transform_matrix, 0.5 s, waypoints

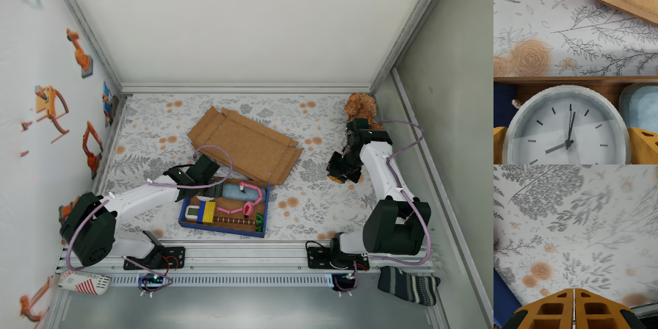R 238 -296 139, 7 15 -99, -49 -86 -17, 0. L 240 144 70, 45 -9 -89, -15 -99 2, 81. Camera -179 -1 946, 50 0 -87, 0 -100 0
right matrix: 0.870 -0.487 0.073 0.238 -0.492 -0.857 0.152 -0.296 -0.011 -0.169 -0.986 0.139; gripper: 0.000
left matrix: 0.881 -0.148 0.450 0.240 -0.121 -0.989 -0.088 0.144 0.458 0.023 -0.889 0.070; gripper: 0.081

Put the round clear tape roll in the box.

right matrix: 0.871 -0.486 0.074 0.238 -0.492 -0.857 0.152 -0.296 -0.011 -0.168 -0.986 0.139
left matrix: 0.892 -0.144 0.429 0.241 -0.127 -0.990 -0.069 0.145 0.434 0.008 -0.901 0.052; gripper: 0.076
